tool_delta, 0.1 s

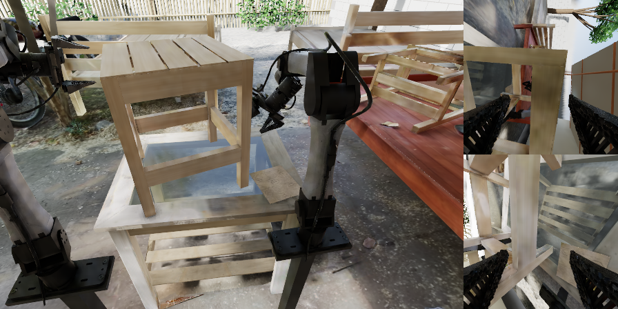R 75 401 709, -63 78 -4, 73 60 34, 93. L -408 199 693, 82 17 55, 13 -99 12, 93. Camera 581, 0 59 80, 100 0 0

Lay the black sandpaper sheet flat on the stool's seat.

R455537494486491507501 L490505479497507500501
